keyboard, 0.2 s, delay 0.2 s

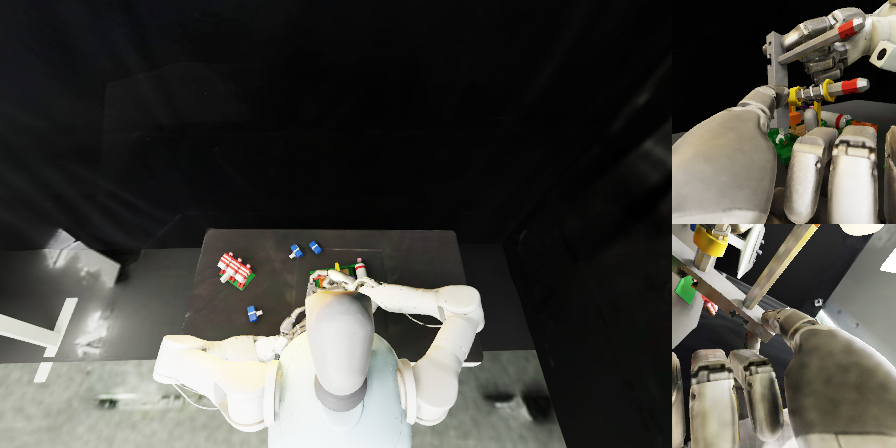R -72 1172 472, -95 19 -25, 20 -29 -94, 8, tips -32 -89 196, -31 -105 199, -18 -76 102, 2 -77 94, 20 -85 82. L -88 1241 407, 50 -58 65, 77 64 -2, 26, tips -46 82 195, -45 116 196, -20 77 100, 0 79 94, 18 86 83. Camera 1366, 1 84 54, 100 -1 0

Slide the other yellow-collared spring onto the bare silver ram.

R> d10 r7 w20 k7 e6 j3 x8 L> a11 r9 s6 k7 q2 l1 z7 thumb -1 -2 1 index -1 2 1
